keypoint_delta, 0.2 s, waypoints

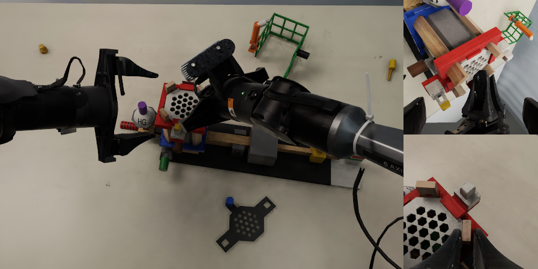R 14 544 348, -39 73 56, 80 -4 60, 14. L -82 502 301, 74 57 37, 5 -59 80, 89. Camera 705, 1 90 44, 100 -1 0

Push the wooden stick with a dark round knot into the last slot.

R500493500501496505494497499 L500499501502498502501503495
